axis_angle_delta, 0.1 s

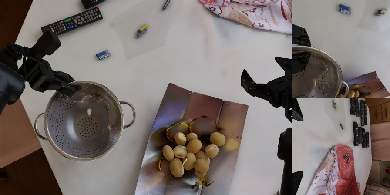R 486 -345 210, 78 20 -59, 25 -97 0, 95. L 486 191 124, -11 -56 -82, -87 -35 36, 11. Camera 190 6 1210, 22 -2 -98, -10 -99 0

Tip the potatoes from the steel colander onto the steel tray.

left position: -0.4 0.1 -0.2; rotation: 0.40 0.92 -0.02 0.6; gripper: 0.0
